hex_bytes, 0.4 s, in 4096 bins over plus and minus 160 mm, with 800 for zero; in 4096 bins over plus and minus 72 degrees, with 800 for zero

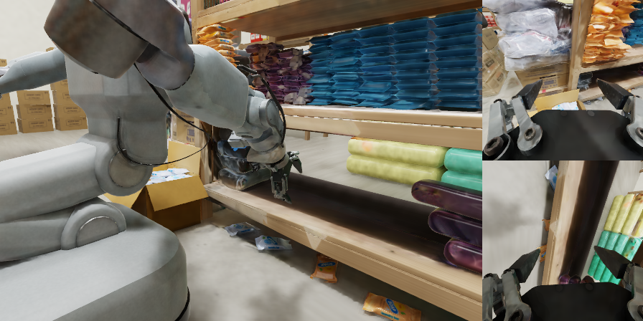R 154 260 789, 47 72 51, 36 -68 64, 101. L -438 -48 1356, 87 31 39, 42 -2 -91, 101. Camera 624, 0 22 97, 100 0 0

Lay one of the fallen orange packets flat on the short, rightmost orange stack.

9E0497B0481A7803B2000800800800800800800000
